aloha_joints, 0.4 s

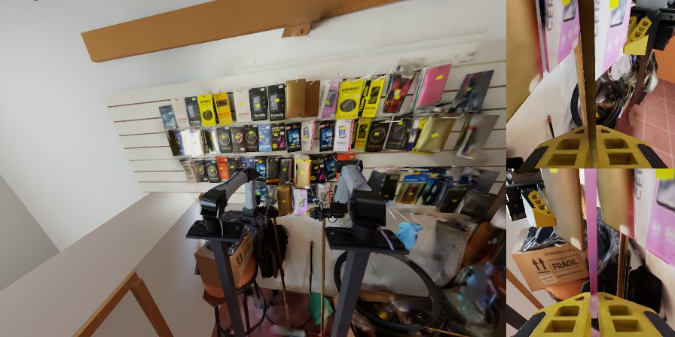R joints -10 175 81 28 -74 -53, 401 -163 60, 29 92 -25, 92 -34 -20, 4. L joints -13 181 79 74 56 11, 396 14 60, 29 -92 -26, -91 -35 21, 2. Camera -411 1 694, 91 18 -37, 16 -98 -8
[-0.230, 3.152, 1.376, 1.294, 0.976, 0.190, 0.02, -0.180, 3.047, 1.421, 0.487, -1.290, -0.918, 0.04]

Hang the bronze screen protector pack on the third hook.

[-0.211, 3.168, 1.476, 1.196, 0.995, 0.219, 0.20, -0.188, 3.059, 1.448, 0.452, -1.293, -0.942, 0.26]
